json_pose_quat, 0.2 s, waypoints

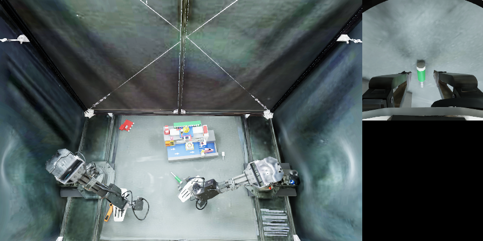R -22 -13 35, 35 36 -87, -70 72 2, 35. L -132 334 17, 3 29 -96, 100 -2 2, 13. Camera -204 28 1219, 43 -3 -90, -1 -100 3
{"right": {"position": [-0.022, -0.013, 0.035], "rotation": [0.237, -0.362, 0.895, 0.105], "gripper": 0.035}, "left": {"position": [-0.132, 0.334, 0.017], "rotation": [0.094, -0.705, -0.694, -0.111], "gripper": 0.013}}

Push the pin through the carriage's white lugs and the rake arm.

{"right": {"position": [-0.016, -0.012, 0.026], "rotation": [0.237, -0.364, 0.894, 0.105], "gripper": 0.036}, "left": {"position": [-0.133, 0.334, 0.016], "gripper": 0.000}}
